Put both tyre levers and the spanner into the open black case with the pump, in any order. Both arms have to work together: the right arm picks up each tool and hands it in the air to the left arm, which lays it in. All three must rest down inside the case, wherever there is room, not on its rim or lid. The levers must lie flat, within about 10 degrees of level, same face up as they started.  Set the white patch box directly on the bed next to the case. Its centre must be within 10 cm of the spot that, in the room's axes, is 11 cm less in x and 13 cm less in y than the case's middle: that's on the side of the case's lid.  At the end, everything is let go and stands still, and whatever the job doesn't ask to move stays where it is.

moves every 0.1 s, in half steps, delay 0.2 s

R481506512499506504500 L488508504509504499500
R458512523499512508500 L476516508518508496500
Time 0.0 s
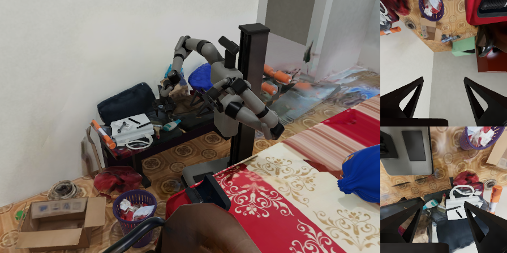C535 R460782684498600501406498467089e493695753 L503713585426562475534503406089e597733576

R423526549497524514488 L450528514534512493495
R396536564495532519488 L434534519547516494495
R385542577497536520484e497514503 L426542522552520491494
R392546576496534518491e490522498 L426538522551520493500e473460469
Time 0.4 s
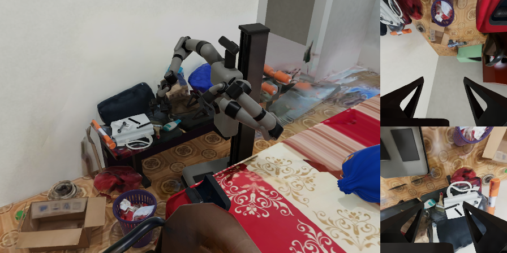C535 R450784689491600499403491477080e493696754 L496718586427568493529521406086e595732574

R386538569494534521489 L426538522550520492494e468450465
R388538563494532521494 L427546525551520489500
R394544568496532518491 L428556523552518485494
R394546568496530518494 L428548523552516487500
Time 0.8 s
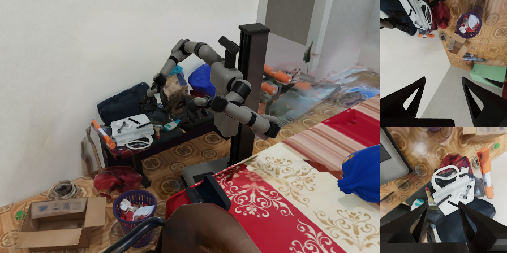C535 R427792704477597501403477502062e492701754 L481726590431567529518554418079e589725568

R394544570496526518489 L431550526550512484494
R398544571495524515492 L434554529549508482500
R404548578497516509491 L442564530547504475493
R409550580500506506495 L448570532547498470495
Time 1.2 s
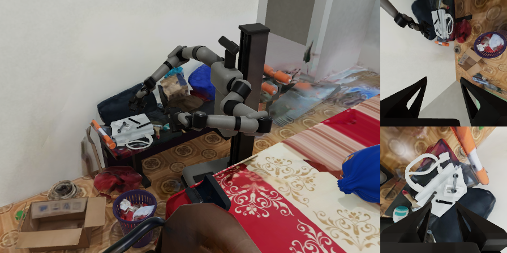C535 R405800718466594504408466522048e488711751 L467736594441555559519580444072e577714562

R443562556 L461572537543490464493
R470570530 L471578538538486459495e416454508
R492560504 L488576534530480453493e438454507
R499542497 L493566531517478453500
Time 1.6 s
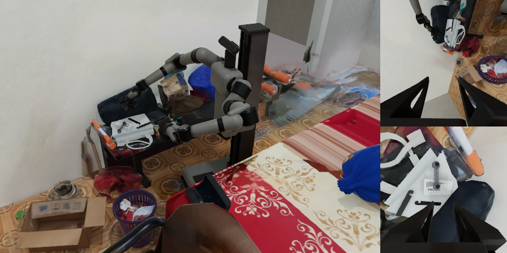C535 R389809733461592506412461527041e484721745 L458749598448545573539588474063e561704560

R496520501 L503546537510478455494
R495512507 L514556533505476451500
R497508508 L528554529499474449494
R501506504 L528546527495476449500
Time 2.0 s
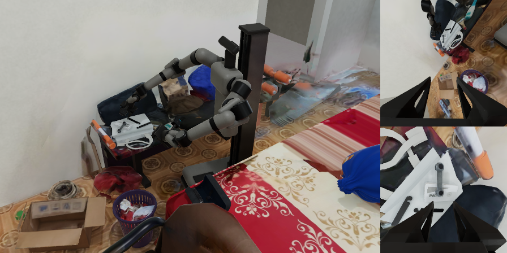C535 R388817732462593505411462526041e482727741 L457763603450551569569572497055e553696562

R500502506 L530540528494476451495
R499500508 L532544524492474450500
R500500506 L538548524491474448500
R498500506 L538548524491476448500
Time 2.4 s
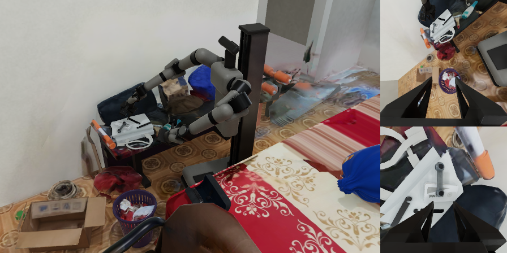C535 R388817732463593505411463526041e482727740 L462773607458569559589543513049e551688564

R499500504 L536546524492478452495e458476523
R499500504 L534542523493480455495e458486521
L527534518497486467500
L524528515497494478500
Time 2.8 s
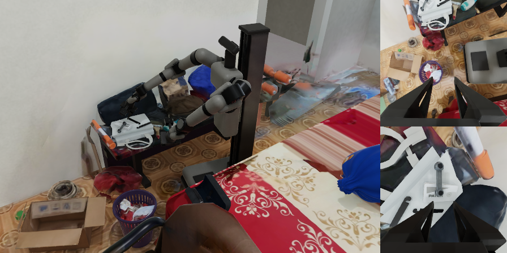C535 R388817732462592505411462526041e482727741 L468781610473583549594513530045e544681568

L514516509498498489500
L508506507
L504504506
L504504506
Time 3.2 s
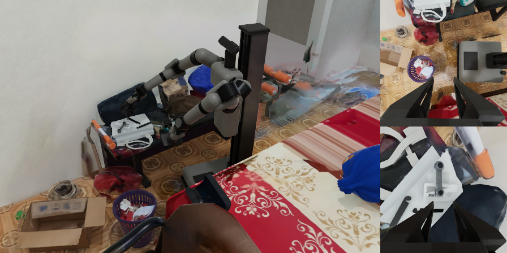C535 R388817732462592505411462527041e482727741 L471785612481586547593501536043e540680570

L504502506
L505502504
L505502504
hold
hold
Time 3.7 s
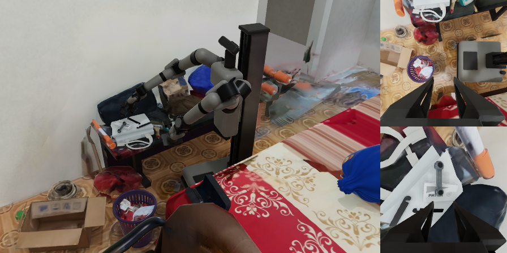C535 R388817732462593505411462527041e482728740 L471786612482587547594501535043e540680570

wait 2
R498512499
R497522497
R496544492
R496558488
R498550487
R501538485
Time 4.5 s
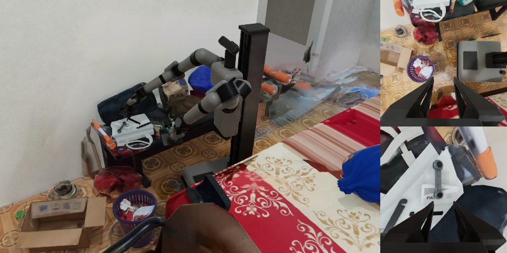C535 R386822733462592506412462526041e481731737 L471786612482587546594501535043e540680570

R495520490
R495512496
R499508497
R499506496
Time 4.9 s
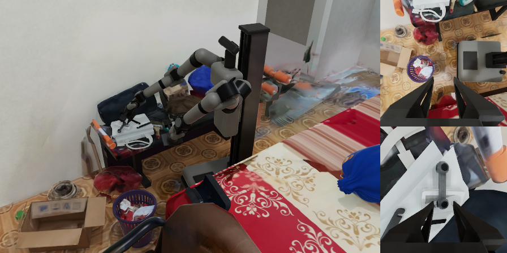C535 R386829732462592505411462527041e480736731 L471786612482587547594501535043e540680570

R499504497498500499460
R501502498499500497460
R501502498501500498472
R501500498500500500473
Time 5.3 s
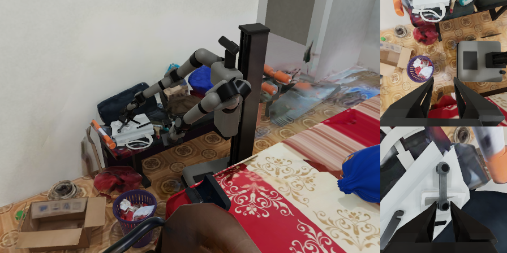C535 R386830732462593505411463527028e479736729 L471786612482587547594501535043e540680570

R501500498500502500473
R500486500
R500474500
R502452501
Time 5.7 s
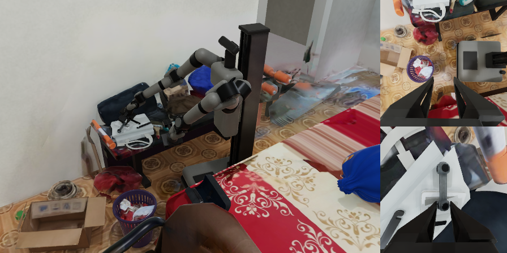C535 R386830731463593505411463527028e479736730 L471786612482587547594501535043e540680570

R505436504
R502440505
R499456508
R500480506
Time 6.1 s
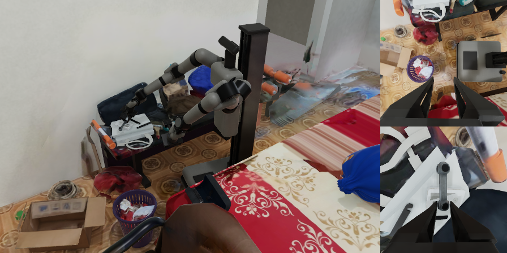C535 R389823730465593504410465528028e481732736 L471786612482587547594501535043e540680570

R500492500
R497494497
R494494498
R496494499
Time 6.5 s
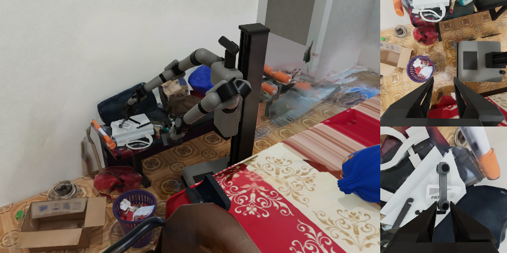C535 R389820731464593504411465528028e482729739 L471786612482587547594501535043e540680570

R496494499
R496496499
R496496499
R496496499
hold
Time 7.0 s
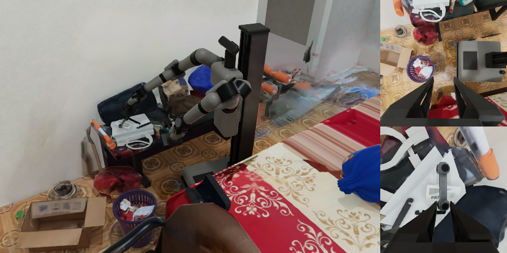C535 R389820731464593505411464527028e482729739 L471786612482587547594501535043e540680570

hold
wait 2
R510490484497500497490 L496500501499504504500
R520480467494500494490 L491500501495506509500
R540462431488502487490 L484500503486514516500
